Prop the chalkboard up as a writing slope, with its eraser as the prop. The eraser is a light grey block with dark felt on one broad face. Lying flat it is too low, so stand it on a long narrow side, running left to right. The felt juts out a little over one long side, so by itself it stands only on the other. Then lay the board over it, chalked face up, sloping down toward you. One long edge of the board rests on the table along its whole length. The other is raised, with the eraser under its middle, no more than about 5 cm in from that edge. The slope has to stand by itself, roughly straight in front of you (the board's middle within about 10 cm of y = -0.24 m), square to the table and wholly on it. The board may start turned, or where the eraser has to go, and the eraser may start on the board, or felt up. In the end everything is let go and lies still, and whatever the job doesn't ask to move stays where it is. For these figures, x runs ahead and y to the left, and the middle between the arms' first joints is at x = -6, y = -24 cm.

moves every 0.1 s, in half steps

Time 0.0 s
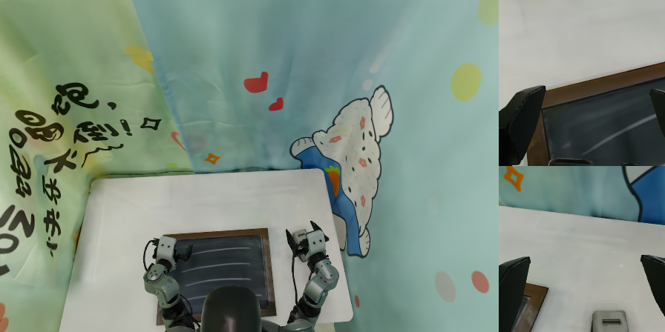C562 R542724314469531590595505531082e544734246 L443746307522559577597496475082e449739241

R509522491489500494500 L484508500494492501493
R519544482479500491500 L468516500485484504493
R530572472466502485500 L449526501477474505486
R537584467458502482500 L439530500473470506490
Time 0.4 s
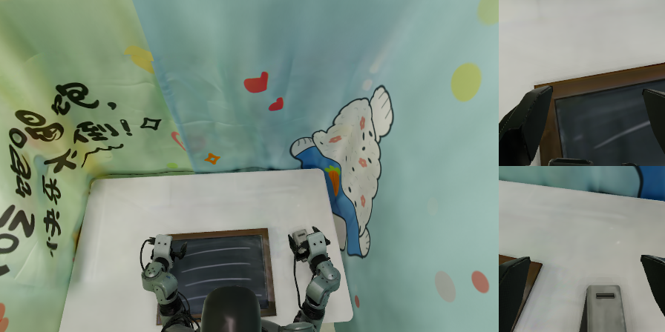C562 R546732311471545584595503531082e547733242 L437749307514566574599495485068e447737243

R541590463454502480500 L438534497471468506486
R544592462454502482500 L436534497471468506490
R537578467460504484500 L444530496475470507489
R532562474468504485500 L450526495479474507493e502490529
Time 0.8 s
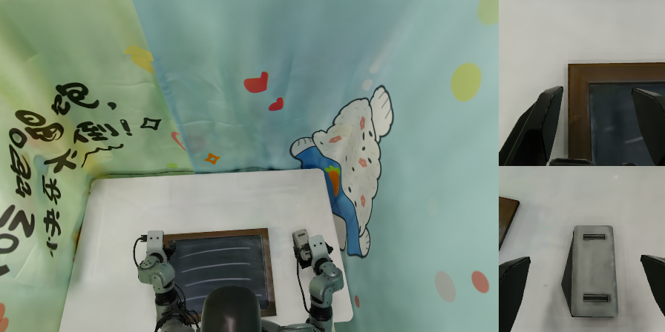C562 R552747304477569569595501530082e553731238 L428755307501577563600497503052e443735248

R520534485483502492500 L468514496487484504500e507496519
R515516492493502495500 L480504497493492505500
R512502498 L486496498499496504500
R510498499 L492496501
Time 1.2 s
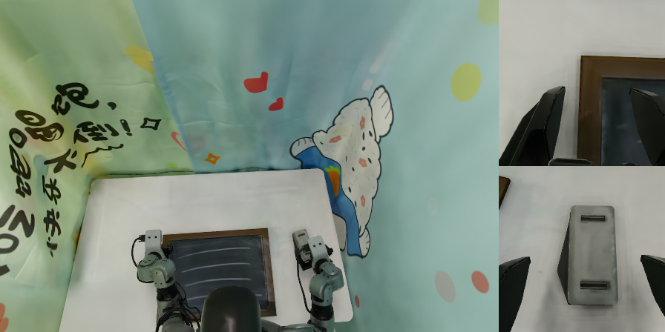C562 R553751303478573565595501531082e555731238 L425756306497580560600498507050e444735250

R510498499 L494494503
R510498499 L494494501
R508498501 L494496501
R506498501
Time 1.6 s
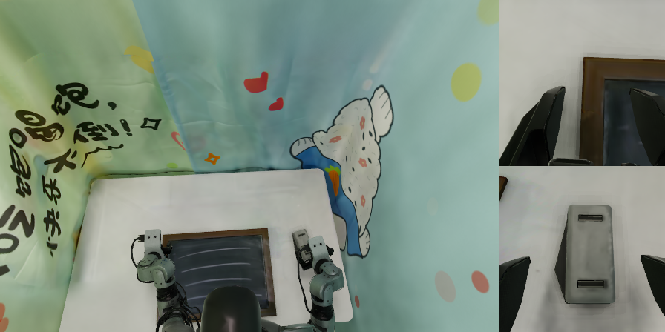C562 R554751303479573565595500530082e555731238 L425756307496580560600499508050e444735250

R504498501
hold
hold
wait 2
R497522506500504500500 L501518506500500500494
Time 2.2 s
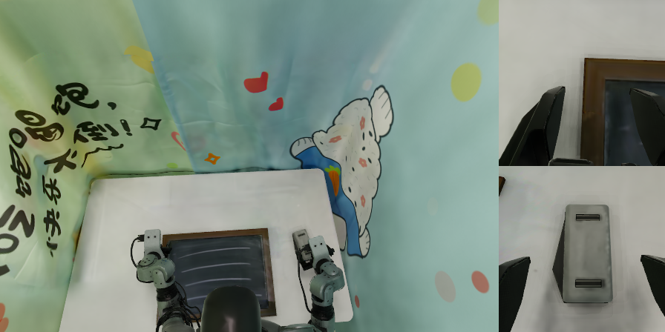C562 R554751303480573565596500529082e554731238 L425756307496580560600499508049e445735250

R494544511500506500500 L501536510500500500494
R497556510 L501546508
R499554506 L499544504
R500540502 L502534502
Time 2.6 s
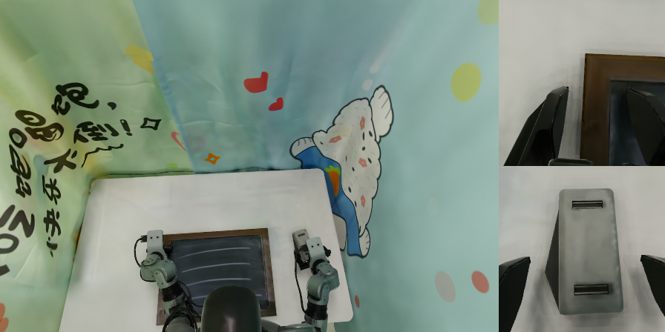C562 R554760304483574566596499526082e549733236 L424763308495580560600500509045e450737250

R495528503 L502528500
R492516501 L504520503
R492512501 L504516501
R492506501501498504460 L506510501500504498460
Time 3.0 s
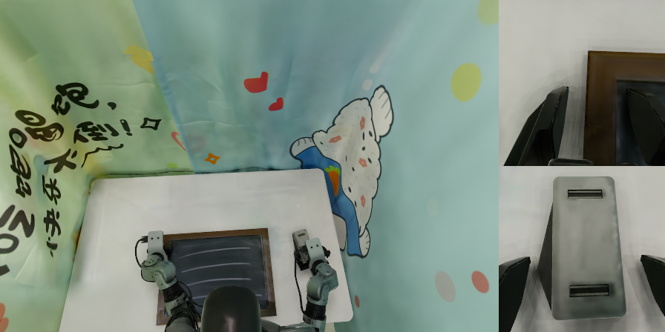C562 R555763304484574566596498526075e548734235 L424766308495579561600500508037e452737249

R492504501501498504460 L508510497498502498460
R490502501501498504460 L505510495496500497471
R490502501500498502460 L505510495496500497476
R490502501500498502460 L505510495496500497476
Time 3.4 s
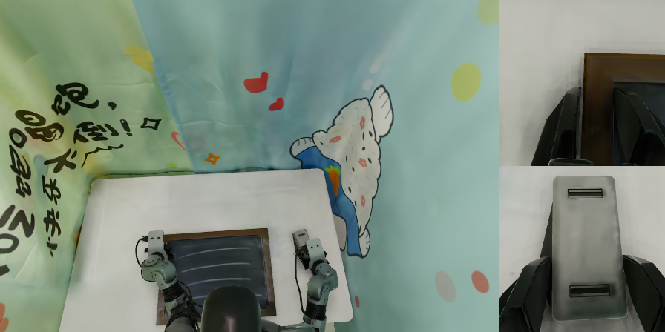C562 R555763304483573566596498526052e548734235 L424766309496579561600500507025e452737249

R490502501500498502460 L505510495496500497476
R490482501 L514508488
R492462499 L525508479
R472448496494492517490 L540506471e533512478
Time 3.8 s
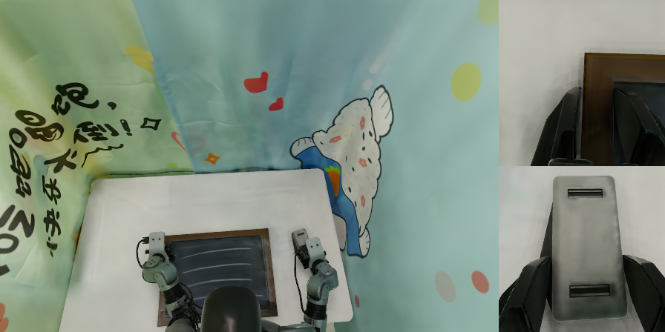C562 R553759304481573565596501528052e550733237 L426766307495579561600500508025e453738248

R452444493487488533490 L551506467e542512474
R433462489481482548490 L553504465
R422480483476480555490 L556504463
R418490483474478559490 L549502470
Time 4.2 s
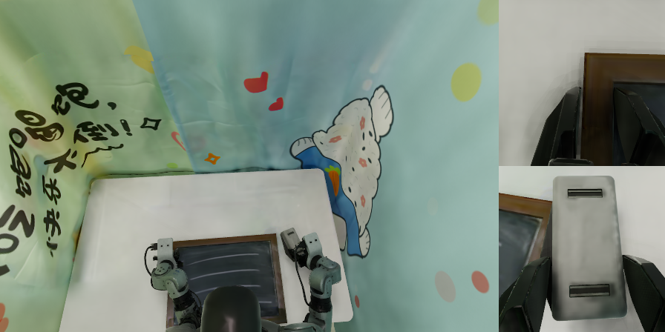C562 R542753302455571554589530536052e554731243 L433766302494579561600501508025e459740243

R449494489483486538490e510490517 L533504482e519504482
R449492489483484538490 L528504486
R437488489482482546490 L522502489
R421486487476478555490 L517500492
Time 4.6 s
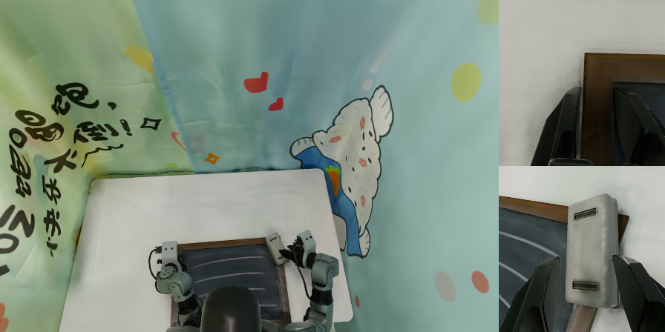C562 R531751300432561540573555540029e554730246 L436766300494579561600501508025e462740241

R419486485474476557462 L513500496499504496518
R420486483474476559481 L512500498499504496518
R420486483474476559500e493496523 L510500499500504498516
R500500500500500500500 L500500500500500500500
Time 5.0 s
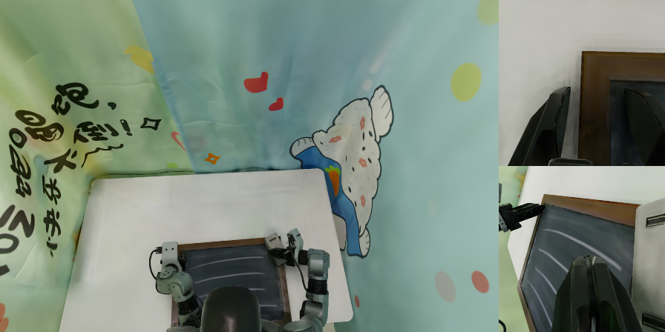C562 R518750298412542523548580537000e552729251 L437766299495580560600500508042e461740241

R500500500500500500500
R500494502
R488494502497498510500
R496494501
